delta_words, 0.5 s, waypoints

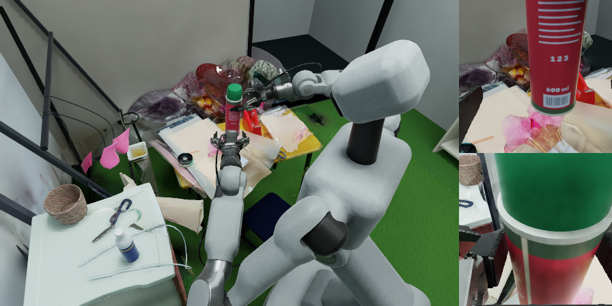R 9 694 925, -94 34 -2, -2 0 100, 65. L 1 769 848, -2 20 98, 100 0 2, 99. Camera 1135, 0 73 69, 100 0 0

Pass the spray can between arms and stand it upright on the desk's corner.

R right 11 down 18 away 32 cw 5 close 41 L down 2 tipaway 0 open 1
